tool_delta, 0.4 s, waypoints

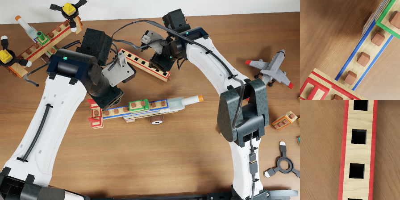R 17 775 459, -45 86 23, 47 1 89, 58. L -120 656 274, 10 98 18, 65 7 -76, 55. Camera 893, -1 93 36, 100 1 0

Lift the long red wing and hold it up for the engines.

R485501545497499504499 L500500501500500500501
